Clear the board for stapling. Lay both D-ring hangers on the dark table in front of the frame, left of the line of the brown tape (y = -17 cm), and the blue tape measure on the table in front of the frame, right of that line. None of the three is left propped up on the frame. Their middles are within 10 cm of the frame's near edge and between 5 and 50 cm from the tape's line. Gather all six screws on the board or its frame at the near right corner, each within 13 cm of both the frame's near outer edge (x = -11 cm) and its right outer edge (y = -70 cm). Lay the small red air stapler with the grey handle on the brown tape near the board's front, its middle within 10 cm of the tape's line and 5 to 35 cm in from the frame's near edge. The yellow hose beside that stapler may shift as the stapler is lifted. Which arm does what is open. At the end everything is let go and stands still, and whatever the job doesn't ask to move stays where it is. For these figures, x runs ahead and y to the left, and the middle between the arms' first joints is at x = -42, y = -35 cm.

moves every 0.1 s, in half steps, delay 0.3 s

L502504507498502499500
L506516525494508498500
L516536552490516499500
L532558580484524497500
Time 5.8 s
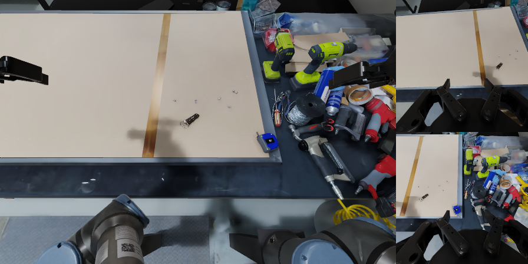C563 R585582324499589546600500503087 L405577323499587549600503498088

L556584605480532497500
L585610623475538500500
L620638628473544504500
L654662625472546508500
L685684608472548510500
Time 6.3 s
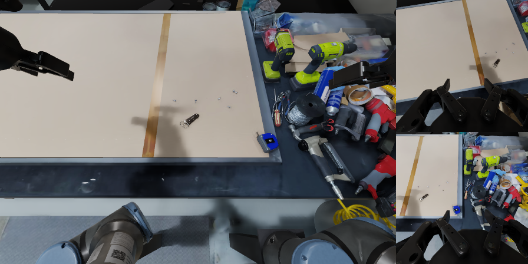C563 R585582324499589546600500503087 L412589338507592539598500481088

L711698583473548512500
L723706551474546515500
L719702518478544516500
L703690492482540517500
L671664473487534515500
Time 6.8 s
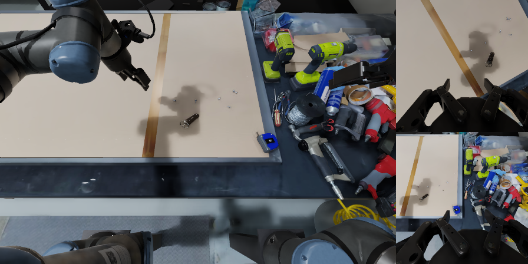C563 R585582324499589546600500503087 L451628362510598514585498447088

L631628468492526512500
L580580474496516507500
L536534487499508504500
L509508497
hold
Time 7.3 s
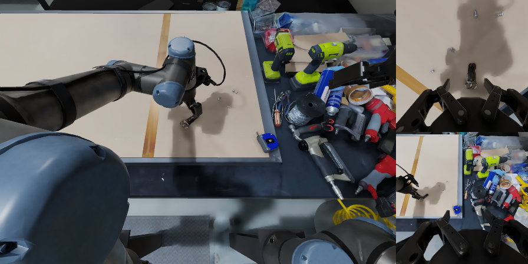C563 R585582324499589546600500503087 L492667359500600500567500425088

hold
hold
L507504504500500500460
L512510508500500500460
L516512509500498500460
L516512509500498500467
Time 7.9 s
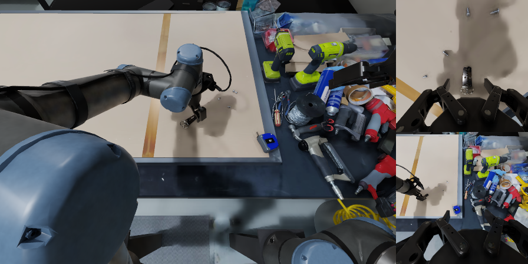C563 R585582324499589546600500503087 L493668359500600500566500425087

L511508506500500500482
L505512504500500500492
L500514500
L501514498
L501510498
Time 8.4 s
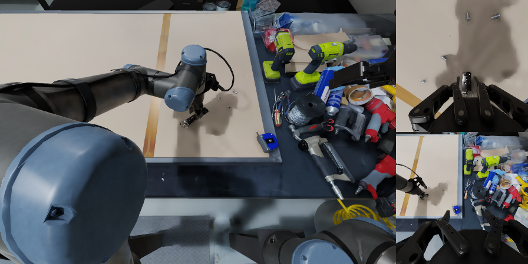C563 R585582324499589546600500503087 L496671360500600500566500425038

L501508498
L499506497
L499504497
L500504500498500499462
L500502500500500500462
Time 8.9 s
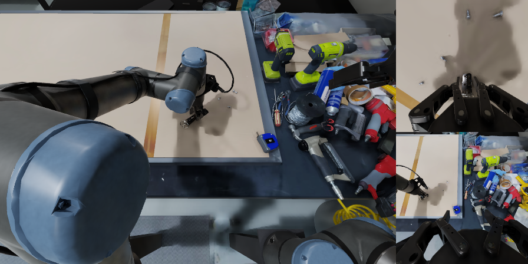C563 R585582324499589546600500503087 L496673361500600500567500425038

L500502500500500500464
L498500499500500500479
L499500497500500500483
L499502497500500500483
L500490500500500500483
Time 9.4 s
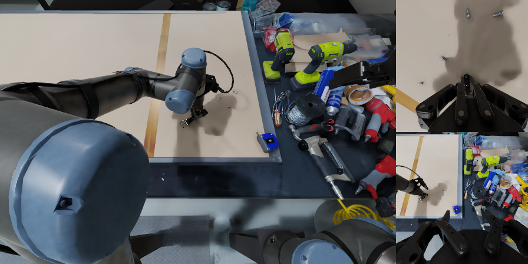C563 R585582324499589546600500503087 L496673361500600500567500425017

L500478500
L500468500
L499466502
L499478502
L501488503
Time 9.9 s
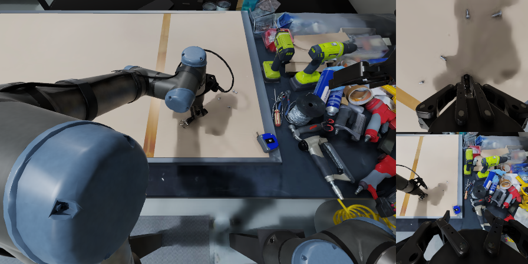C563 R585582324499589546600500503087 L496671360500600500567500425017

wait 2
L491496503500496500490
L460494508500486500490
L414488511500470500490
L366484510500454500490
L328480504500438500490
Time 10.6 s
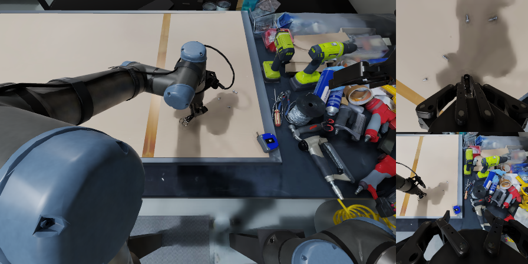C563 R585582324499589546600500503087 L494668360500600500568500426017

L298480492500426500490
L277480472500416500490
L266482450502408501490
L265486426502400501490
L273492403500394500490
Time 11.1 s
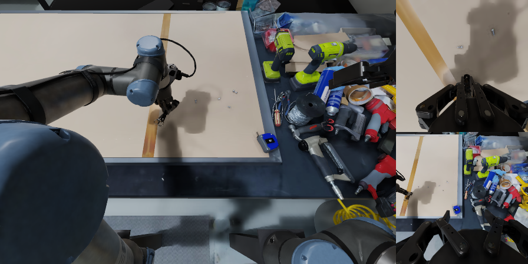C563 R585582324499589546600500503087 L460664361500600499592500461017

L288496383500392500490
L309502365500392500490
L336508353502394501490
L363514349500396500490
L391520354500402500490
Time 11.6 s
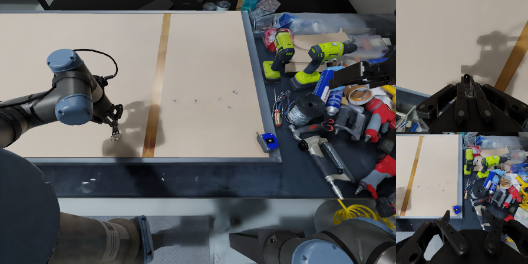C563 R585582324499589546600500503087 L405662337500600500588500547017

L416522365500408500490
L440524377500418500490
L458522393500428500490
L471522415500442500490
L483518437502456501490
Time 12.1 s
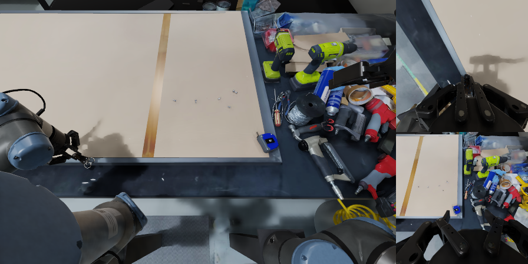C563 R585582324499589546600500503087 L380666305500600500531500595017

L491512463502474501490
L497504484500488500490
hold
hold
hold
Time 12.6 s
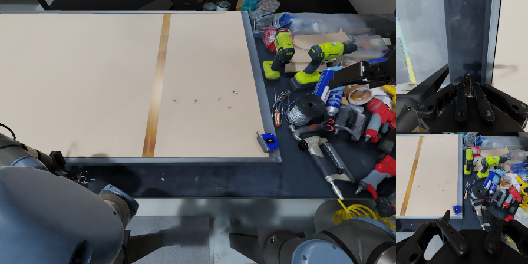C563 R585582324499589546600500503087 L376670292500600500500500600017

hold
L497516501
L497552503
L500584500
L505578497
L505542497
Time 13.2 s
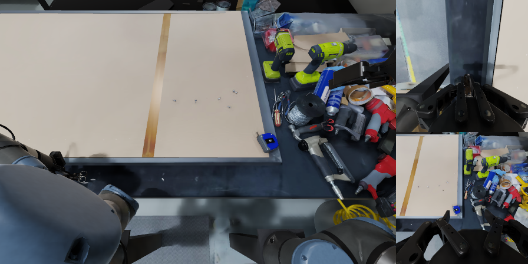C563 R585582324499589546600500503087 L376673292500600500500500600017

L503512499
hold
hold
hold
L500504500
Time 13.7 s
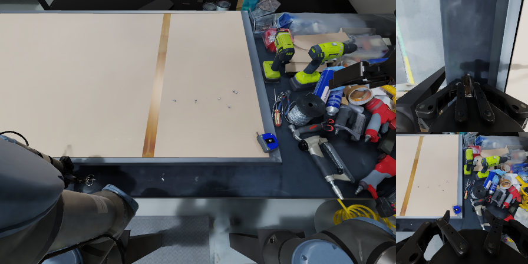C563 R585582324499589546600500503087 L376683292500600500500500600017

L500506500
L500506500500500500515
L500502500500500500515
L500498500500500500515
L500496500500500500507
L500486500
L499476502
L497468501
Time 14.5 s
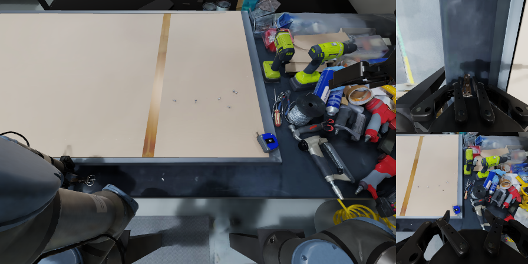C563 R585582324499589546600500503087 L377683292500600500500500600032

L497468501
L500468500
L500468500
L500470500500500500528
L497470501500500500528
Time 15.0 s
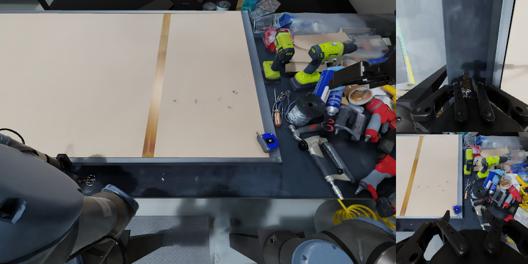C563 R585582324499589546600500503087 L377677292500600500500500600032

L497470501500500500527
L497468501501500503514
L500480500
L500490500
hold
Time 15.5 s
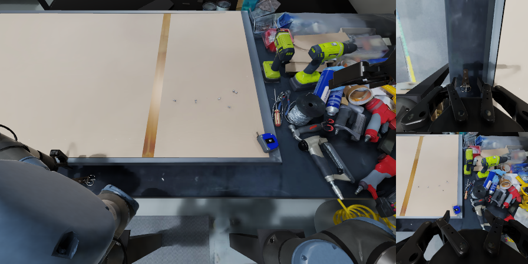C563 R585582324499589546600500503087 L377671292500600500500500600059

hold
R492520510496498499500
R474578534487492496500
R451658558473482493500
R436732561461474491500
R434776539454472491500
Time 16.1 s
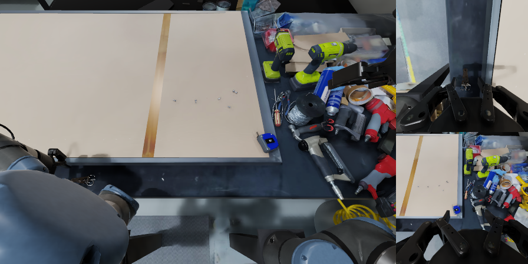C563 R584584325499590544600499503087 L377669292500600500500500600060

R443788506452472492500
R458766475456474494500
R474714458461478496500
R485638461475484498500
R496562480487492500500
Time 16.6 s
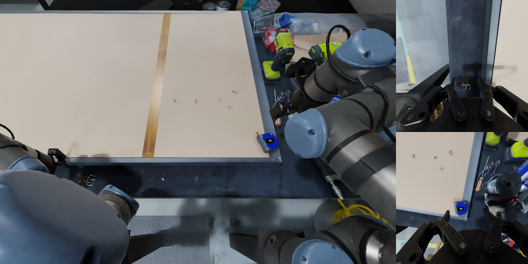C563 R571638333499599514597497523087 L377669292499600500500500600060

R497514495
hold
hold
hold
R504510501
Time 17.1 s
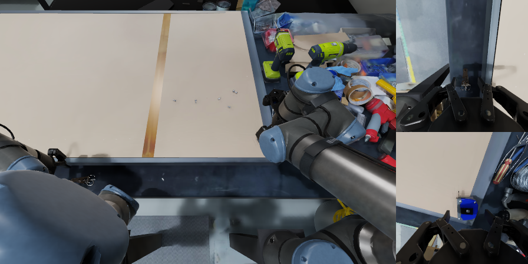C563 R569661327500600499595500532087 L377669292499600500500500600060

R508520503500496500500
R508528501
R504526499
R501520498
R500520500
R501520498
R501520498
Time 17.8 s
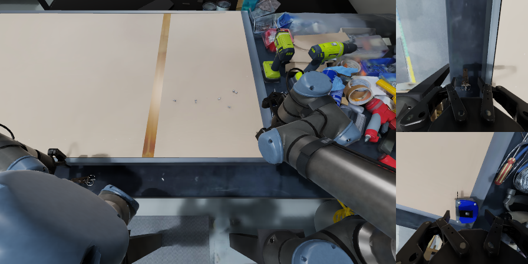C563 R570665327500600500594500534087 L377669292499600500500500600060

R501516498
R500514500
R500510500500500500460
R500506500500500500460
R501502498500500500460
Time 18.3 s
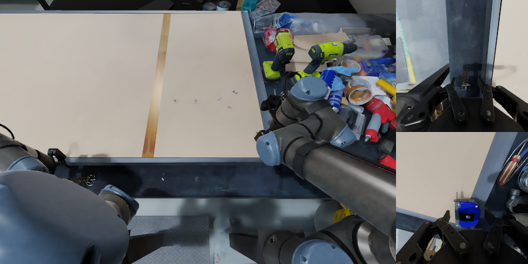C563 R570669327500600500594500534087 L377669292499600500500500600060

R503502499500500500469
R503502499500500500477
R501502498500500500477
R501490498500500500477
R501480498
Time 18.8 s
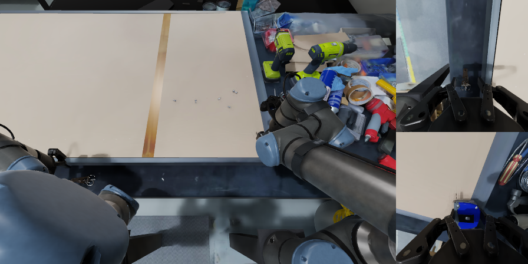C563 R570669328500600500594500534063 L377669292499600500500500600060

R500470500
R499468502
R499478502
R499490502
hold
hold
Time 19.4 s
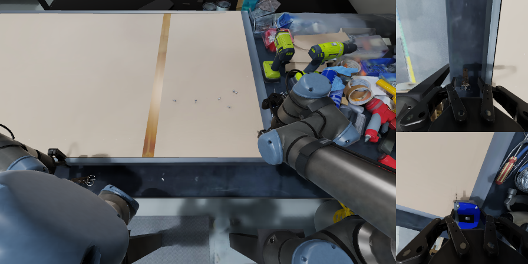C563 R570664327500600500594500534063 L377669292499600500500500600060

R490498499500496500490
R460500489500486500490
R419500471500472500490
R382504450500458500490
R361504430500448500490
R354506413500442500490
R359506398502440501490
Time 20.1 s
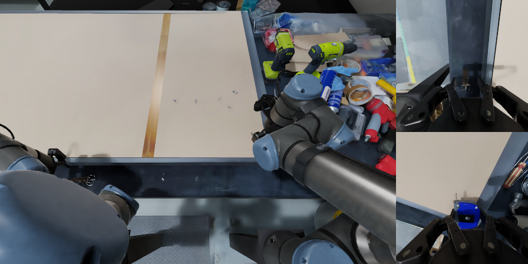C563 R558665323500600500588500547063 L377669292499600500500500600060

R372508390500440500490
R391510390500444500490
R415510400500450500490
R441508419500460500490
R465504448500474500490
